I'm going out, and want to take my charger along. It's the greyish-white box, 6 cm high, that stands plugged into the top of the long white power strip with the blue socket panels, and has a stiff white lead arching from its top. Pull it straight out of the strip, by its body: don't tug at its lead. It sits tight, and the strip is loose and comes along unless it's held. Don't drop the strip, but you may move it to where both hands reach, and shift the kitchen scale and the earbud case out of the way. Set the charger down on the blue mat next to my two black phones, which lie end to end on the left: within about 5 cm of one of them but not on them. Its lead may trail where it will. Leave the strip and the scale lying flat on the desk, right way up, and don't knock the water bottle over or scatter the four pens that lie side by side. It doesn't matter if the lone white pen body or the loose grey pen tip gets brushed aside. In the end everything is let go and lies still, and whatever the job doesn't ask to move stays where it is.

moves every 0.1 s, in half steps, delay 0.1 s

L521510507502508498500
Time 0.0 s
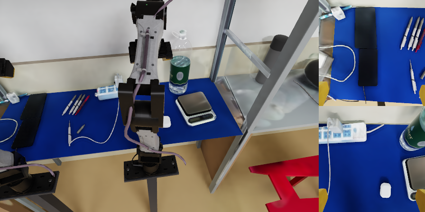C547 R491603405492586550598498519094 L357607383493590544599500516094

L540520514505516497500
L572534529509530495500
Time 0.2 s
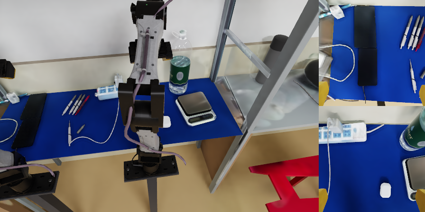C547 R491603405492586550598498519094 L358609383494590543599500514094

L597538539515540494500
L616550550518548491500
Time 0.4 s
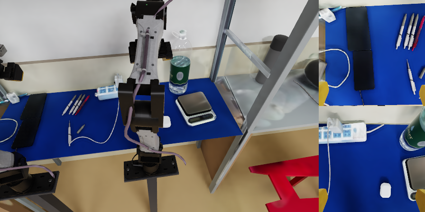C547 R491603405492586550598498519094 L361612385496590544600500509094

L621560555516552488500
L622570561514554486500
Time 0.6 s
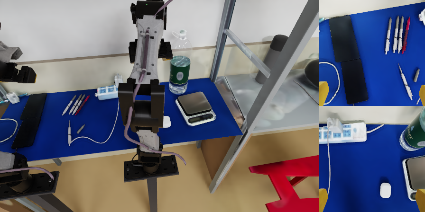C547 R491603405492586550598498519094 L372618391505587549600498492094

L619572565512556486500
L615580568510558485500
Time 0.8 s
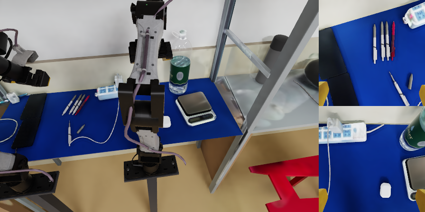C547 R491603405492586550598498519094 L381624397514584552598497478094

L612586572508560487500
L610588572510562487495
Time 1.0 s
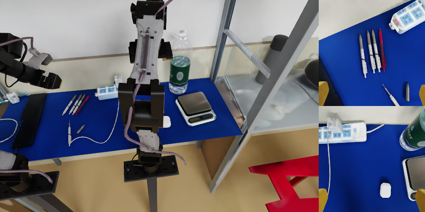C547 R491603405492586550598498519094 L390631404524582552593495465094

L608586573512564488495
L601584568512566488495
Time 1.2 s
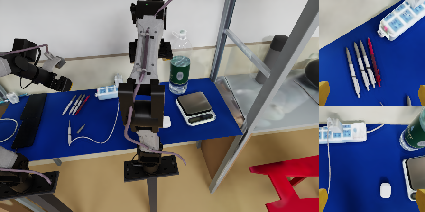C547 R491603405492586550598498519094 L396637410531580551589495454092

L597582568512570488500
L589570564514570486500
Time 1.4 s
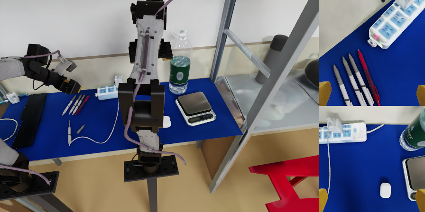C547 R491603405492586550598498519094 L404648417542578546579493438088

L586548572523572483500
L575518566527568482500
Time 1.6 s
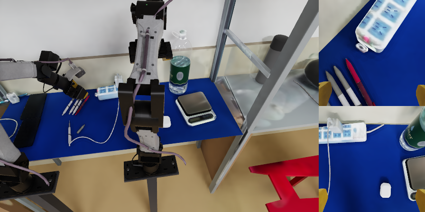C547 R491603405492586550598498519094 L409658422551578537568490427087

L566504557529562482500
L552492540525550484500
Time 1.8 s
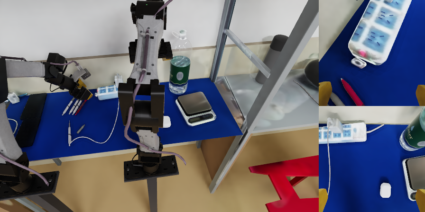C547 R491603405492586550598498519094 L413663426559575532556491417087

L542486529520540487500
L531480519516528488500
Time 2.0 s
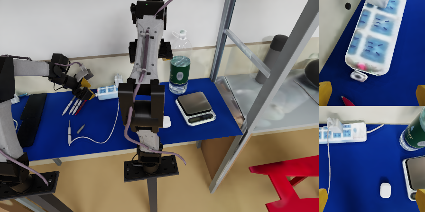C547 R491603405492586550598498519094 L416664429563572529548493413087

L524474516514518490500
L518474513511512492500
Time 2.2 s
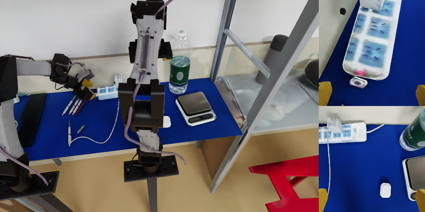C547 R491603405492586550598498519094 L417665429566571526542494409087

L516476513509508493500
L516478513507508493500
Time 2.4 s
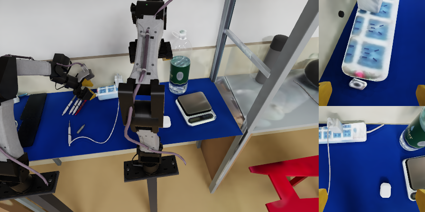C547 R491603405492586550598498519094 L417665429567570525540495408087

L516478513507506493500
L513482510505506495500
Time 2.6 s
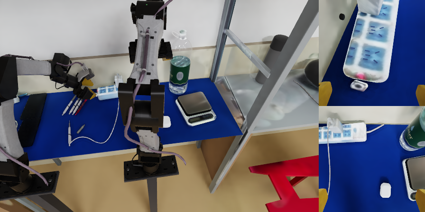C547 R491603405492586550598498519094 L418663430568569526539496408087

L510492504
L508496503
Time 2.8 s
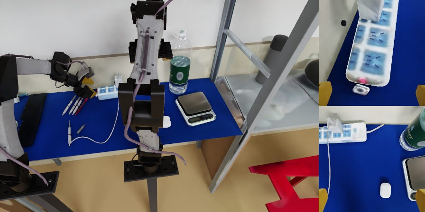C547 R491603405492586550598498519094 L419662430569568526538497407087

L504500501
hold
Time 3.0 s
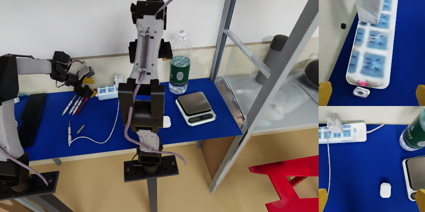C547 R491603405492586550598498519094 L419662431570567525537497407087

hold
hold
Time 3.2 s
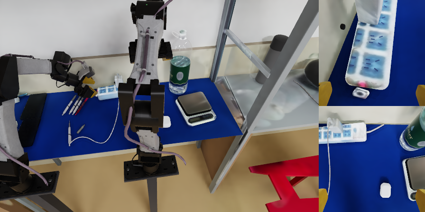C547 R491603405492586550598498519094 L420662431570567525536497407087

L507510505502500498500
L517520509
L530542513507504497500
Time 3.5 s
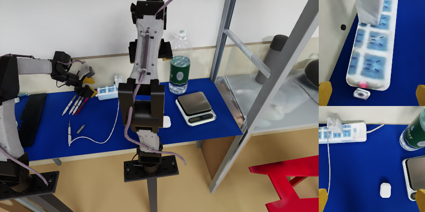C547 R491603405492586550598498519094 L420662432570567526536499407087

L539560512505506497500
L532568505501504496500
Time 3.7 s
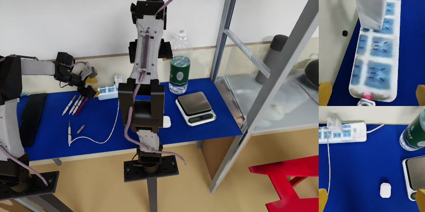C547 R491603405492586550598498519094 L422663434571565527535502406087

L521568495496502497500
L509552491496500497500
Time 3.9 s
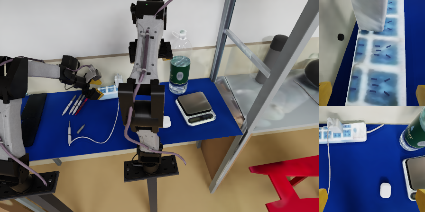C547 R491603405492586550598498519094 L426669436572563528532506405087

L504546484494500497500
L500536484486508498485
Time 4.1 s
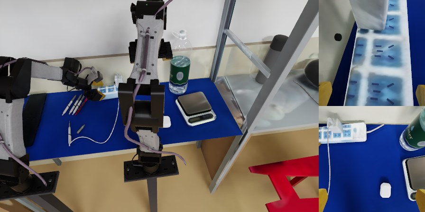C547 R491603405492586550598498519094 L427671437573562528531507405087

L497530483478516497485
L497514493486514496460
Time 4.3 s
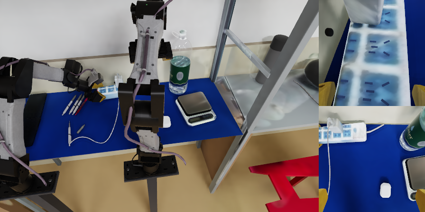C547 R491603405492586550598498519094 L428675434573564522529500404076

L497496506501510494460
L500500500500500500460
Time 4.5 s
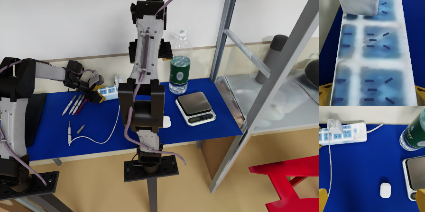C547 R491603405492586550598498519094 L428676433574565517526496404066

L500500500500500500460
L497502504500498500460
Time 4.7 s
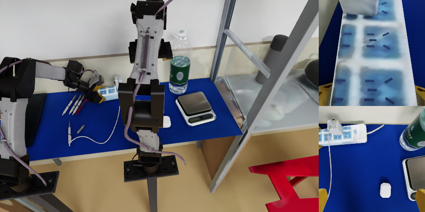C547 R491603405492586550598498519094 L428676432574566516525495403066

L495500505
R494516499493500503500 L495500493
R488534500487502506500 L497500483
R478566499476502510480 L500498462
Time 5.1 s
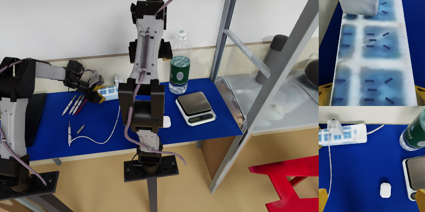C547 R491604405492586550598499519094 L428676432574565516525496403066

R466590499465504515480 L501496439
R456606499459504518465 L503494415496506501490
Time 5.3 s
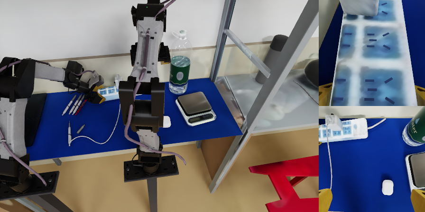C547 R490609404491589544598501518079 L428676431574565518526497403066

R449610500458506522474 L506494406498514502490
R447612500456506524463 L509492402500520502490
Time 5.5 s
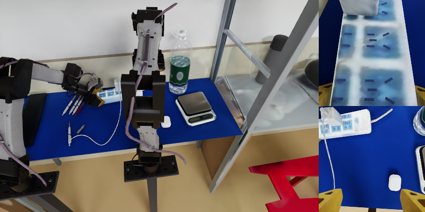C547 R488616404489593536598505517061 L428676427574565517526496403066

R446612498456506524474 L510492398498522500490
R446614498456506526464 L510492396500522498490
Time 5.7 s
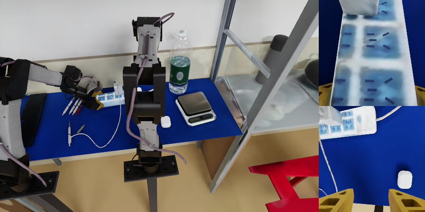C547 R484627404484596522598513513031 L429676419574566513520496402066

R444612493456508526475 L512492397500524498490
R446600494460506524494 L511494403498522498490
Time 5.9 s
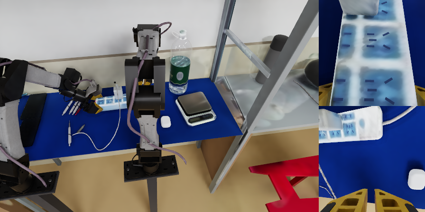C547 R482635404481597513598518511006 L429676414575566510516497401066

R451588492464506521500 L510494412500520498490
R458564494473504518500 L507494428501516496490
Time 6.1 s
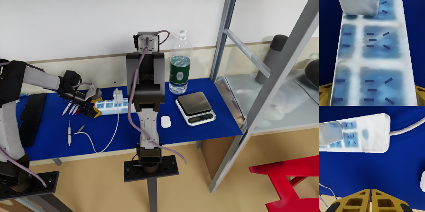C547 R479644404476597502597524507000 L430676408575566506511497401066

R465548493477504515500 L505494440499512496490
R473528494486502512500 L503494456498508498490
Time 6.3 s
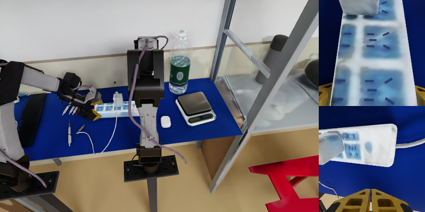C547 R476650404472596494596529502000 L430676403575566503506497400066

R479516495493500509500 L504494464
R484510496495500505500 L503494470
